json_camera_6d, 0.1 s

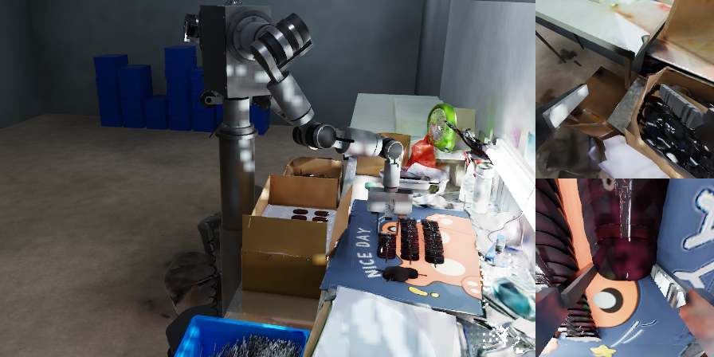R 411 180 1724, 1 94 35, -97 -7 22, 57. L 175 -252 2536, 69 53 50, 36 34 -87, 78. Base. Camera 923, 0 -94 -34
{"right": {"position": [0.411, 0.180, 1.724], "rotation": [-0.227, 0.342, -0.912, -0.974, -0.069, 0.217], "gripper": 0.057}, "left": {"position": [0.175, -0.252, 2.536], "rotation": [0.628, -0.776, -0.048, 0.359, 0.344, -0.867], "gripper": 0.078}, "base": [0.000, 0.000, 0.000]}

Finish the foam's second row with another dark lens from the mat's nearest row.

{"right": {"position": [0.411, 0.168, 1.723], "rotation": [-0.225, 0.346, -0.911, -0.974, -0.066, 0.215], "gripper": 0.046}, "left": {"position": [0.175, -0.252, 2.536], "rotation": [0.627, -0.777, -0.048, 0.361, 0.345, -0.867], "gripper": 0.078}, "base": [0.000, 0.000, 0.000]}
